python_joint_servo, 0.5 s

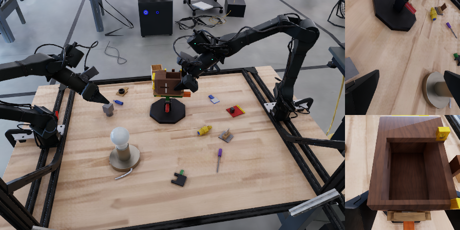R joints -17 92 61 -14 -7 -5, 120 -41 155, 12 71 -69, 98 -17 0, 66. L joints 46 47 32 -42 37 3, 71 246 143, -12 -73 -67, -83 -30 48, 79. Camera -659 95 726, 72 -11 -69, -15 -99 0
right.servo_j([-0.304, 1.609, 1.073, -0.243, -0.114, -0.091])
right.gripper.move(0.066)
left.servo_j([0.798, 0.825, 0.562, -0.733, 0.653, 0.057])
left.gripper.move(0.079)

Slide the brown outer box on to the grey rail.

right.servo_j([-0.305, 1.600, 1.062, -0.238, -0.116, -0.093])
right.gripper.move(0.030)
left.servo_j([0.798, 0.804, 0.562, -0.732, 0.654, 0.061])
left.gripper.move(0.080)
